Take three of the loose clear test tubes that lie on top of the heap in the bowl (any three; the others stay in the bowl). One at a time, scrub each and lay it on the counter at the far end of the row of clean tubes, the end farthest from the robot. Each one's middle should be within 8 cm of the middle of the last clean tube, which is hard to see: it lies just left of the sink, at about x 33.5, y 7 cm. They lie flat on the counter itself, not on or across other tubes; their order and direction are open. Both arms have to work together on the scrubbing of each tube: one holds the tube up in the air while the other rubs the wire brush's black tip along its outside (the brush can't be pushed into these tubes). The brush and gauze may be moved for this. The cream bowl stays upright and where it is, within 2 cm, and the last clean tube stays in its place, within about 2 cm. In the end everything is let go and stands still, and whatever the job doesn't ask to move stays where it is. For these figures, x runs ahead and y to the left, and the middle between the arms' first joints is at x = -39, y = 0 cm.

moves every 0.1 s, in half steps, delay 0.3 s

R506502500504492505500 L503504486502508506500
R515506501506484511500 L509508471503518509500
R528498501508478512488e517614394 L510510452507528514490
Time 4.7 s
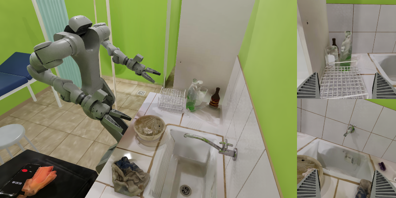C535 R476646406588538470480471406119e341609492 L519640524587535466463500407119e405581625

R534496500509474514488e533632354 L509516443511532517490e544512505
R539496503508470516486 L510516439514536516488e565518504
R542494500506470517493 L515512441514536514494
R542496498504470518488 L514512440514536514489
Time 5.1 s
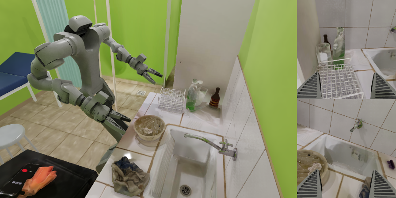C535 R477650406586547482493476403109e344621481 L520642518578544456451499413110e410580626

R542500498504470518492 L513514440515536514493
R539502497502470518487 L513516440517536511489
R536504493500470519492 L510518439519536510493
R533508490498470518487e551464346 L506518440518536508488
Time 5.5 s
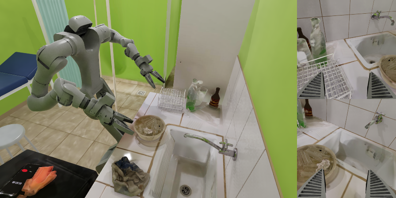C535 R484652408579561505520483403089e358639442 L522646505557558442430499429092e430578625

R533510490498470518492e547450358 L506518439520536508493
R531514485494472519486 L500524441520536508488
R530512489494470519491 L497526439520538508492
R531510491493468517486 L512506428520542503487e633612439
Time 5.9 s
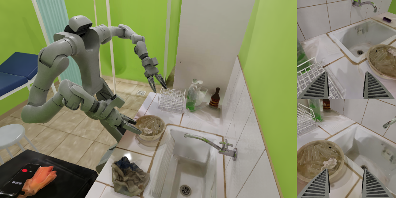C535 R489654409569569521539489409073e369637416 L523650494540567438416500445078e450570620

R535510490491468516492e556428408 L519496404522552503492e662630412
R535510490490468514486e556420414 L507500376527564503487e694624377
R535510479488470513491 L490500342530576502491e723596339
R527498480492482507485 L483490347527572499486e710556346
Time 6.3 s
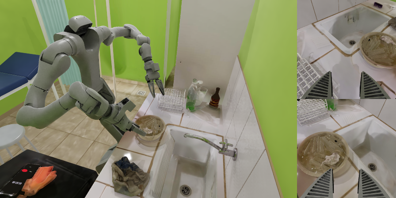C535 R494659410552579533560494420054e379628397 L520659492528575440411497454060e462570615

R519482482496496499491 L485476363526564495491e688514360
R516502496495486504495e523454468 L481482369529566492500e684486345
R520520503493472511500e549438459 L484490378533566490500e671462337
R528496477491484503500 L498486411526548489500e626450372
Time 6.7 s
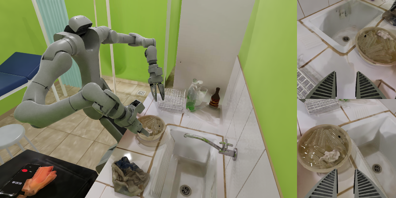C535 R499662407540584536572496431031e390615384 L519665482514579440405494470038e476584605

R537482478493486498491 L504486428521538488492e595444392
R522504496495480504491 L511482443511528490492
R528502496493480505495e550472486 L502496457507520495500
R525490493494488500500e531468485 L499498473503510497500
